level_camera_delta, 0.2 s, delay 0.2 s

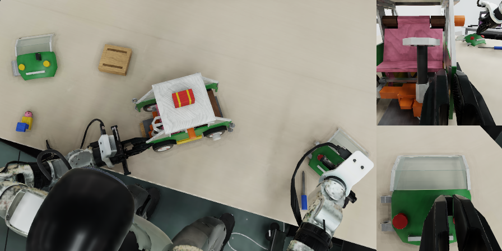R 372 869 170, 55 65 52, 70 -1 -72, 8. L -96 851 226, 96 -11 27, 27 0 -96, 6. Camera 928, 0 95 30, 100 0 0

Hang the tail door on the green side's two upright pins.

R499488501499499501492 L500500500500500500494
